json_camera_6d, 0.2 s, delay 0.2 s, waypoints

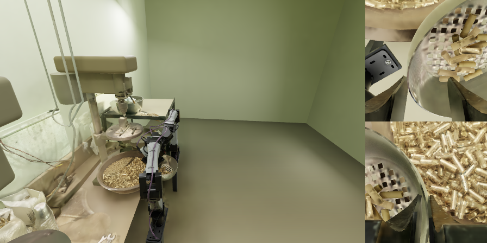R -186 254 1160, -62 75 -23, -62 -28 73, 7. L -163 294 1048, -23 70 68, 55 -48 68, 43. Camera 926, 0 -92 -39
{"right": {"position": [-0.186, 0.254, 1.160], "rotation": [-0.491, -0.592, -0.640, -0.616, -0.284, 0.735], "gripper": 0.007}, "left": {"position": [-0.163, 0.294, 1.048], "rotation": [-0.799, -0.535, 0.276, 0.555, -0.477, 0.681], "gripper": 0.043}}

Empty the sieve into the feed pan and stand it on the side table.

{"right": {"position": [-0.184, 0.249, 1.150], "rotation": [-0.514, -0.620, -0.593, -0.604, -0.229, 0.763], "gripper": 0.000}, "left": {"position": [-0.171, 0.299, 1.042], "rotation": [-0.783, -0.552, 0.287, 0.558, -0.418, 0.717], "gripper": 0.044}}
